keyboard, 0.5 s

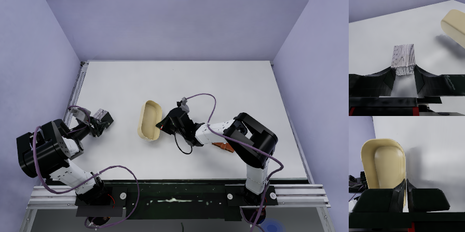R -71 807 425, -58 53 63, 65 76 -4, 2. L -343 796 441, 51 19 84, 86 -3 -51, 47. Camera 849, 0 86 50, 100 0 0

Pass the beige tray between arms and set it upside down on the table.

R> d25 r8 w5 i1 e5 j13 x2 L> a1 f3 x22
